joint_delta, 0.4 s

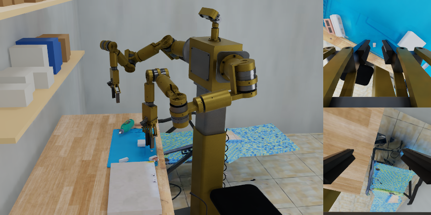R joints -49 41 86 -100 57 135 27, 424 -462 86, -1 0 -100, 4 -100 0, 91. L joints 10 79 -10 -87 -79 99 -104, 390 168 44, 0 -1 -100, 25 -97 1, 26. Camera 902 1735 853, -33 -88 -34, -94 35 0

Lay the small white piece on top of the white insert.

L502498500483499503489502
